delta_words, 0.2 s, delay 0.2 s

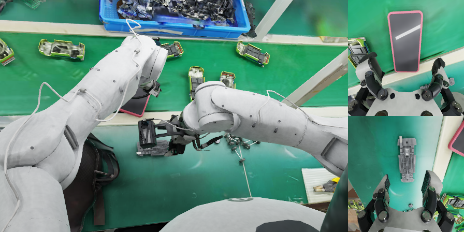R 159 783 281, -26 97 -3, -13 0 99, 75. L 75 793 458, 8 97 25, 96 0 -28, 110. Camera 851, 21 89 41, 97 -23 0

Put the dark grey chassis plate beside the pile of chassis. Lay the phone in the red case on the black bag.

R left 2 down 10 away 1 close 1 L left 1 down 11 away 2 tipaway 0 open 1
